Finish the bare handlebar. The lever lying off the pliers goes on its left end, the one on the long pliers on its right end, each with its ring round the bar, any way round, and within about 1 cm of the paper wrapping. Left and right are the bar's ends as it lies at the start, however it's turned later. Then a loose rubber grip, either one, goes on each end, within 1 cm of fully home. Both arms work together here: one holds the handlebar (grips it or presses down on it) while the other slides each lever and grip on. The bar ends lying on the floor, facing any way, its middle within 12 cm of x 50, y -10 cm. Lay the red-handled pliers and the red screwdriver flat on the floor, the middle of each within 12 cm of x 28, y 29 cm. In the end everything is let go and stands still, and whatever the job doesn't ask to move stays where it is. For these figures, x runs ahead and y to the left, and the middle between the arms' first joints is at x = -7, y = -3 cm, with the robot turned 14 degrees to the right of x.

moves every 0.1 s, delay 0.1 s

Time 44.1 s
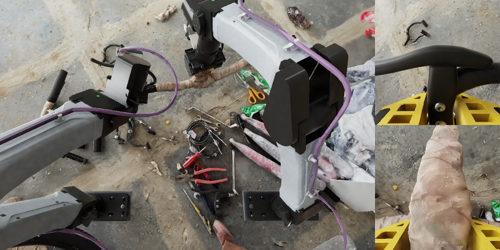C575 R511639335495599509594502534045 L458630321482569571597525501021

R503500501 L536507513502499498490
R497500499 L538503513
R491500496499502502490 L537501513502499497490
R490500495499502503490 L529499510502499497490
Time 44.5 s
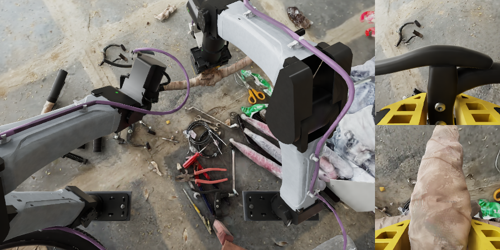C575 R516639337500600510594497534045 L466633324482569570597526500021

R489500495499502503490 L526499509502499497490
R489500496499501503490 L525500508502499497490
R490500496499501503490 L527500508502499498490
R493500497499501503490 L525501507
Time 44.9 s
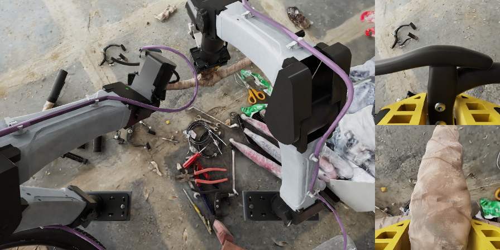C575 R514639336499600510595498533045 L471633325483569571597524500021

R496500499 L522501506
L521502506
L520503505
L518504505
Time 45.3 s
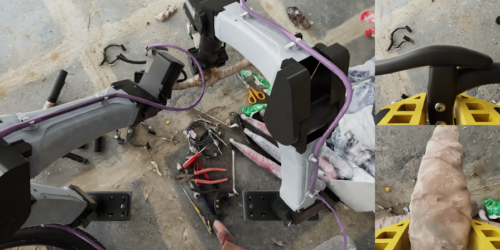C575 R513639335498600509595499532045 L475632326484568572597523500021

L515504504
L512504503
L511504502
L512504502
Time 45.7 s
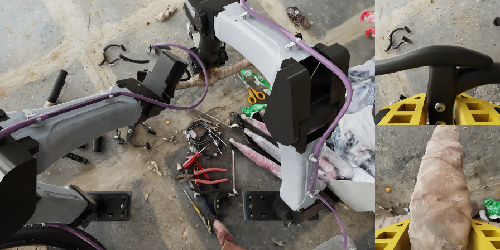C575 R513639335498600510595499532045 L475632327483568571597524501021

L512504502
L511504502
L509503500
R497501498 L507502499
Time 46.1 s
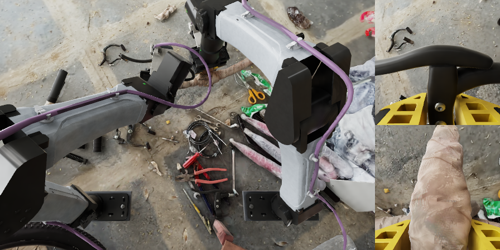C575 R514639336499599510595498531045 L476633328480567572597525503021

R496501498 L506502499
R496501498 L505502500
R496500498 L505501500
R496500498 L505501500
